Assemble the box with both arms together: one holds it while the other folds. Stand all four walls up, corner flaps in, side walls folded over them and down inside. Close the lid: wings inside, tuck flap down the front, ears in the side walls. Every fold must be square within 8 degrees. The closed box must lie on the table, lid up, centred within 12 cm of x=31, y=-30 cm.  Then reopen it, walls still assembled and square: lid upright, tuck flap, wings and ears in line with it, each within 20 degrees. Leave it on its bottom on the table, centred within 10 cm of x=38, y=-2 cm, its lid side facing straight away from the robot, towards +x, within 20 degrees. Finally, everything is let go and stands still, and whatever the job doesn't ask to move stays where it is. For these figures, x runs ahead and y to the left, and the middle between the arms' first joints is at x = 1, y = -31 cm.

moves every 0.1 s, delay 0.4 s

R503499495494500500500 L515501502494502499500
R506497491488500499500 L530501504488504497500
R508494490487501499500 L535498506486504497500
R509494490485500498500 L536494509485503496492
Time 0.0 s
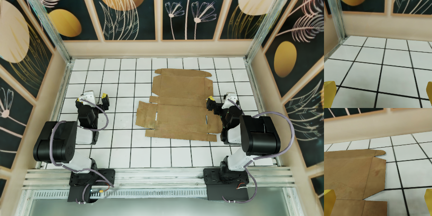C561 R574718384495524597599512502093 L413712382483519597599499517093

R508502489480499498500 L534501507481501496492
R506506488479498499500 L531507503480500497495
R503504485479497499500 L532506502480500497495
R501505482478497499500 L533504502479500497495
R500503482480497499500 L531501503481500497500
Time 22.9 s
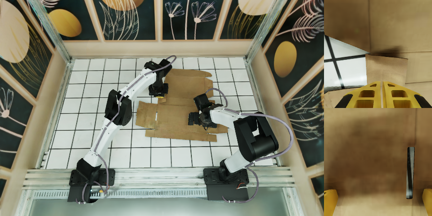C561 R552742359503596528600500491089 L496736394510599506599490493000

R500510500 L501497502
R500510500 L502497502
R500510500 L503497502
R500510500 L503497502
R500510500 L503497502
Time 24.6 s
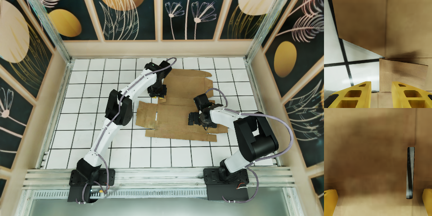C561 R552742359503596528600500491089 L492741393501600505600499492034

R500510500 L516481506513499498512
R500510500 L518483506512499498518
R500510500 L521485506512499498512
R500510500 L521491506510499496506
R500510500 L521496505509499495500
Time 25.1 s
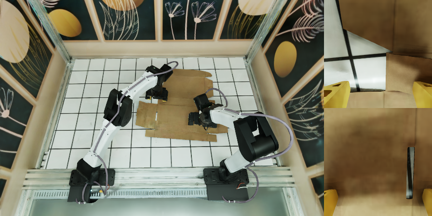C561 R552742359503596528600500491089 L492740393498599512600503492070

R500510500 L521500505508500493500
R500510500 L521503505507500493500
R500510500 L521504505506500493500
R500510500 L519506505506500493500
R500510500 L518508505506500493500
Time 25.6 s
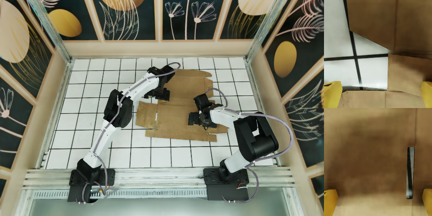C561 R552742359503596528600500491089 L492739393493598517599508492081

R500510500 L518510505505500493500
R500510500 L518509505505500494500
R500510500 L518509505504500494500
R500510500 L518509505504500494500
R500510500 L518509505504500494500
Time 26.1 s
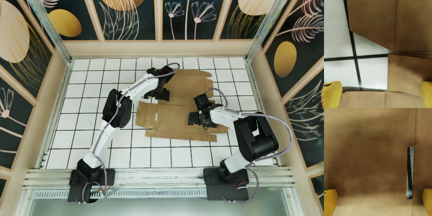C561 R552742359503596528600500491089 L492739393494598519599507493081

R500510500 L518509505504500494500
R500510500 L518509505504500494500
R500510500 L518509505504500494500
R500510500 L518509505504500494500
R500510500 L518509505504500494500
R500510500 L518509505504500494500
R500510500 L518509505504500494500
R500510500 L518509505504500494500
R500510500 L518509505504500494500
R500500500 L500500500500500500500
hold
hold
hold
hold
L502500501
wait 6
R500503500 L501494501
R500505500 L501488500
R500507500 L501482501
R500509500 L500478500
R500509500 L503484498501500499500
R500509500 L505491497502500498500
R500509500 L508495496504500497500
R500509500 L511495498505500496500
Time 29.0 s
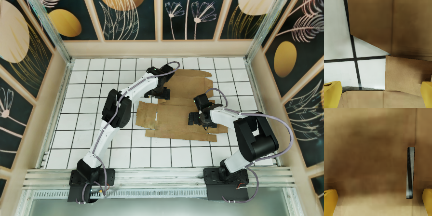C561 R552742359503596528600500491088 L493735395496598521600505493081

R500509500 L513488502508500494500
R500509500 L516480507510499492500
R500509500 L516481506510499493500
R500509500 L515483506509499493500
R500509500 L512486504507499495500
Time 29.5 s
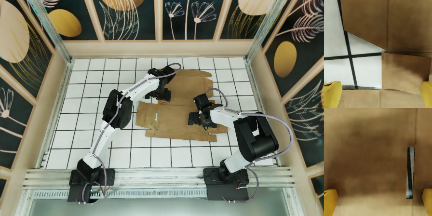C561 R552742359503596528600500491088 L494738393496598520599506492081

R500509500 L506486504506499496500
R500509500 L503486506506498496500
R500509500 L502486505505498497500
R500509500 L502483504505498497500
R500509500 L502481505505499497500
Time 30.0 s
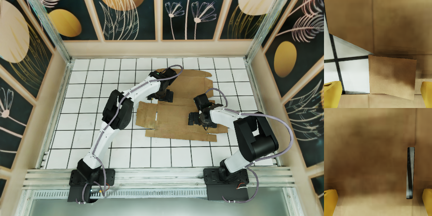C561 R552742359503596528600500491088 L498739393499597525600503491081

R500509500 L502481504505499497500
R500509500 L501481504504499497500
R500509500 L501481503504499498500
R500509500 L501481503504499498500
R500509500 L501484503504499498500
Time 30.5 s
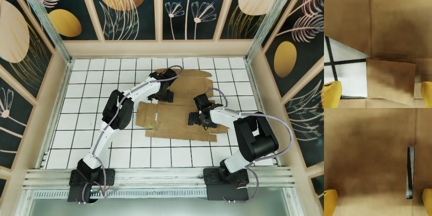C561 R552742359503596528600500491088 L498741394500597525600502491081

R500509500 L500491502
R500509500
R500509500 L499504500
R500509500 L499505500
R500509500 L499504499
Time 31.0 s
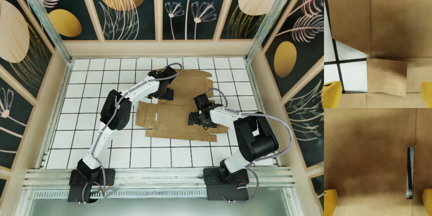C561 R552742359503596528600500491088 L498735395503596529600499492081

R500509500 L499504499
R500509500 L500504499
R500509500 L500503500
R500509500 L500503500
R500509500 L500502500
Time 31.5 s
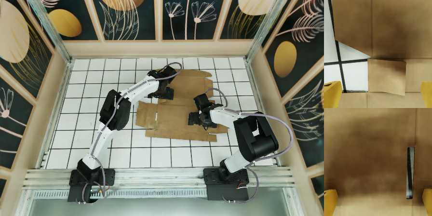C561 R552742359503596528600500491088 L498735395502595530600500492081

R500509500 L500502500
R500509500 L499507500
R500509500 L498512500
R500509500 L498511500
R500509500 L498512500498500501500
R500509500 L498511501
R500509500 L498513501
R500509500 L497515501
R500509500 L495517500
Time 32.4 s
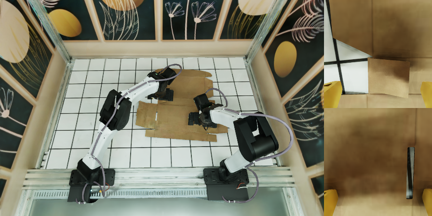C561 R552742359503596528600500491088 L498737394502596529600500492081

R500509500 L494519499
R500509500 L494519500
R500509500 L495516501
R500509500 L496514501
R500509500 L496513500
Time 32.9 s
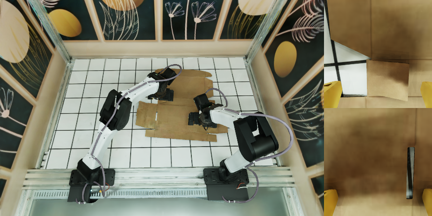C561 R552742359503596528600500491088 L498739394502595530600500492081

R500509500 L495514499497500501500
R500509500 L496513498497500501500
R500509500 L496511498
R500509500 L497507499
R500509500 L498502500
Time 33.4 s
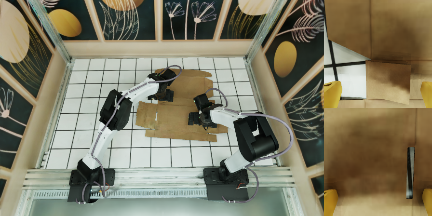C561 R552742359503596528600500491088 L498740394503595530600500492081

R500509500
R500509500
R500509500
R500509500
R500509500
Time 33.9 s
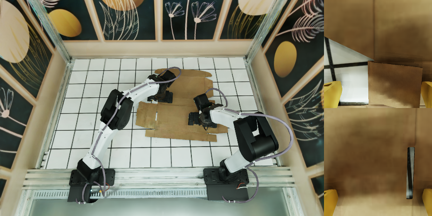C561 R552742359503596528600500491088 L497742394502596528600500493081

R500509500 L497499500
R500509500 L494498500
R500509500 L493497500
R500509500 L492496500
R500509500 L491494500
R500509500 L490492500
R500509500 L488489500
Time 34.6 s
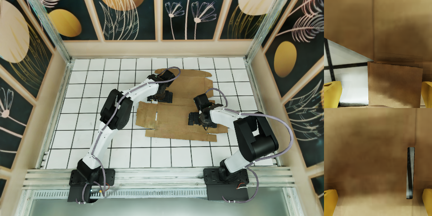C561 R552742359503596528600500491088 L497743394504596528600499492081

R500509500 L487487500501499503500
R500509500 L486484500501499503500
R500509500 L485481501501499503500
R500509500 L486481501501499503500
R500509500 L485479501501499503500
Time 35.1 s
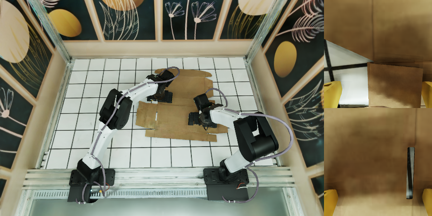C561 R552742359503596528600500491088 L497743394505596528600497491081

R500509500 L486477500501499503500
R500509500 L487477499502499503500
R500509500 L485475499502499503500
R500509500 L483474499502499503500
R500509500 L483475499501499503500
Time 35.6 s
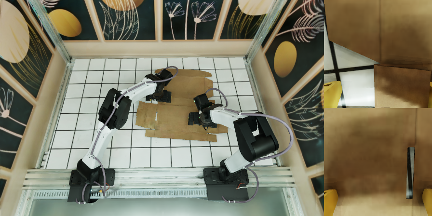C561 R552742359503596528600500491088 L495743395505596527600498491081

R500509499 L485478499501499503500
R500509499 L486480499501499503500
R500509499 L487481499501499503500
R501509499 L487481499501499503500
R500509499 L487481499501499503500
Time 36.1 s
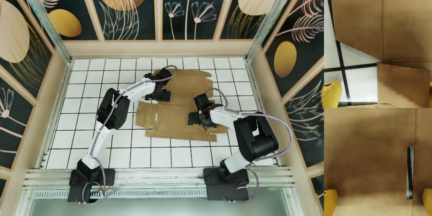C561 R552742359503596529600500492088 L494741395505596528600497491081

R500509499 L488483499501499503500
R500509499 L492488499
R500509499 L501493499
R500509499 L506497499
R500509499 L507498500
R500509499 L506498501
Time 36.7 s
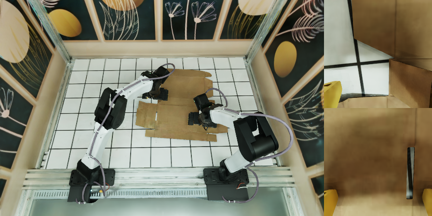C561 R552742359503596529600500492088 L489737395501596528600501493081

R501509499 L506498502
R500509499 L505498501
R500509499 L505498501
R500509499 L505498501
R500509499 L504498501
R500509499 L503498502
R500509499 L502498502
R501509499 L502498502
R500509499 L502498502
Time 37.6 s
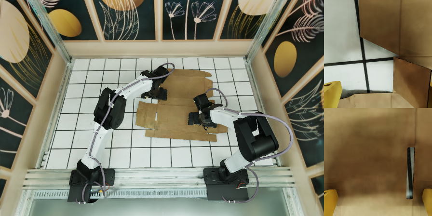C561 R552742359503596529600500492088 L490737394501596528600501492081

R500509499 L502499502
R500509499 L502498502
R500509499 L502498502
R500509499 L502499502
R500509499 L502499502
R500509499 L502498502
R500509499 L501499502
R501509499 L501499501
R500509499 L501498501500499499491
R500509499 L501496501500499500491
R500509499 L501496501500500500485
R501509499 L499498499499500500489
R500509499 L497503496498499501482
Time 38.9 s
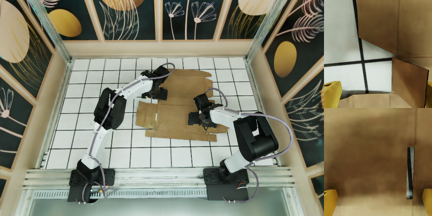C561 R552742359503596529600500492088 L490736395501596528600501492078

R500509499 L497505495498500501487
R500509499 L499506496495500501485
R500509499 L500507496492500500491
R501509499 L502507496489500500486
R500509499 L499517493485500502491
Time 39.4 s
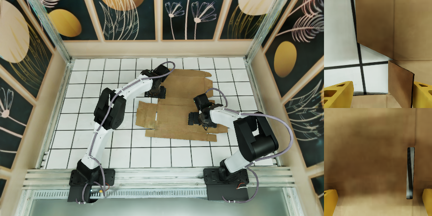C561 R552742359503596529600500492088 L491735396503595530600500492050

R500509499 L496531487481500504487
R500509499 L491541482477500506491
R500509499 L489541481477499506486
R500509499 L489536483478499505490
R500509499 L487533483481499506489
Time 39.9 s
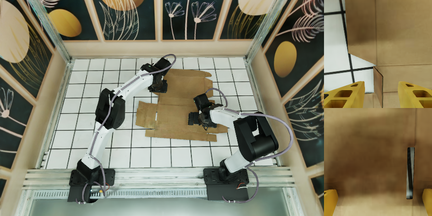C561 R552742359503596529600500492088 L497727400510595529599492490027

R500509499 L486532483484499506494
R501509499 L485533482486499507500
R500509499 L485532484487499507500
R500509499 L487532487489499506500
R500509499 L488531488489499506500
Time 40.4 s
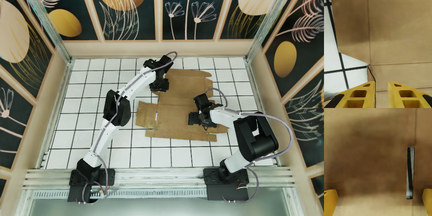C561 R552742359503596529600500492088 L498729399511598519599491491009

R500509499 L489529490491499505491
R500509499 L491520492493499504491
R500509499 L496511495496500502500
R500509499 L501511495
R500509499 L501511496
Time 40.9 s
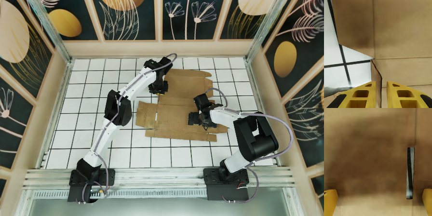C561 R552742359503596529600500492088 L495734397506599511600494493002

R500509499 L500510496
R501509499 L500510496
R500509499 L500510497
R500509499 L500510497
R500509499 L500510497
R501509499 L500510497
R500509499 L500510497
R500509499 L500510496
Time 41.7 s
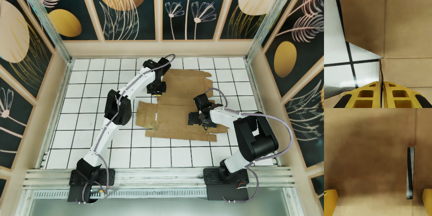C561 R552742359503596529600500492088 L494734397506599510600495493001

R500509499 L500510497
R500509499 L500510497
R500509499 L500510497
R500509499 L500510497
R500509499 L500510497
R500509499 L500510497
R500510499 L500504498500501501499
R500511499 L501498500501501501499
R500511499 L501497498505501501499
R500511499 L501496497509501500499
R500511499 L501495495513501499499
R500511499 L502495494516501500499
R500511499 L502494493518501501499
R500511499 L502494493519500501499
R500511499 L501495493519500501499
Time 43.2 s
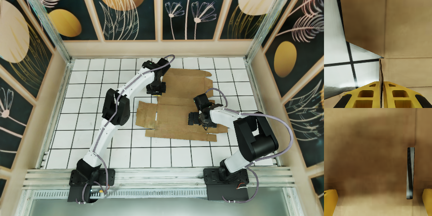C561 R552742359503596529600500491088 L493733396509598517599493493001

R500511499 L501495493519500501499
R500511499 L501495492519500500499
R500511499 L501496492519500500499
R500511499 L501496492519500500499
R500511499 L501496492518500500499
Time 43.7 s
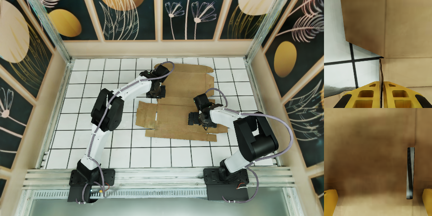C561 R552742359503596529600500491088 L493732394509592538599494492001

R500511499 L501497492518500499499
R500511499 L501497492518501499499
R500511499 L500498492519501498499
R500511499 L500498492519501498499
R500511499 L499498492519501499499
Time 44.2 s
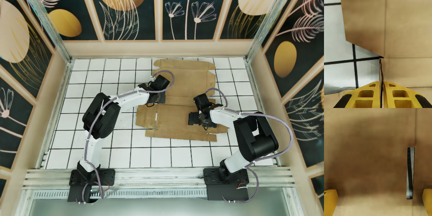C561 R552742359503596529600500491088 L493731391509581558599496491001

R500511499 L499498493518501499499
R500511500 L499499492518501499499
R500511499 L499500492518501499499
R500511499 L499499494513501499499
R500511499 L499499497507501499499
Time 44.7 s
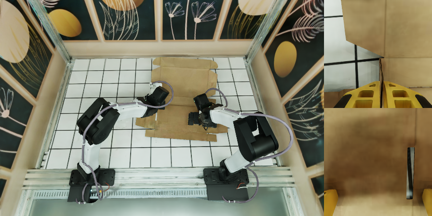C561 R552742359503596529600500491088 L493731389509567574599497491001

R500511499 L499499498503501500499
R500511499
R500511499
R500511499 L500500498
R500511499 L500500498
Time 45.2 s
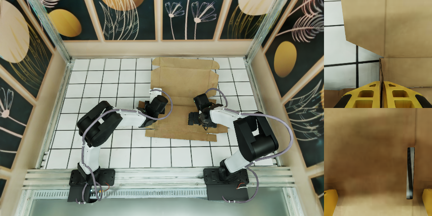C561 R552742359503596529600500491088 L493731387510557582599497490001

R500511499 L500500498
R500511499 L500500498
R500511499 L500500498
R500511499 L500500498
R500511499 L500500498
R500511499 L500500498
R500511499 L499500498502502500508
R500511499 L499500498
R500511499 L499501496505502500500
R500511499 L498501494507502500500
R500511499 L498502491509502500500
R500511499 L498502490510501500500
R500511499 L498503489510501500500
R500511499 L498504488510501501500
